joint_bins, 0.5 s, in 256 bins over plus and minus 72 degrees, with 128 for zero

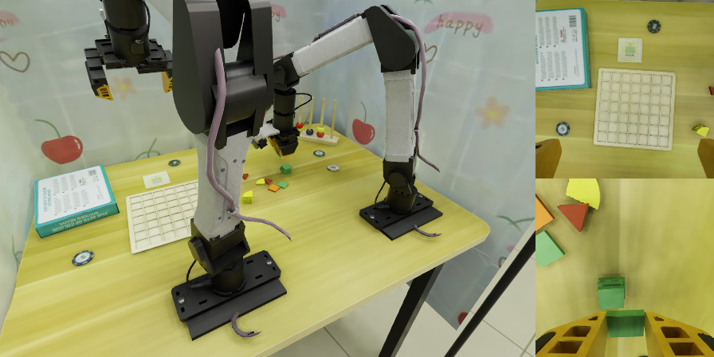R joints 31 104 74 -56 6 -60, 303 -67 71, 11 -3 -99, 99 1 11, 24. L joints 14 77 99 -84 5 12, 274 281 312, 47 2 -88, 2 -100 -2, 94. Camera -331 327 474, 73 -40 -56, -48 -88 0

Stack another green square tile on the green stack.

128 130 128 128 128 128 53 128 128 128 128 128 128 255
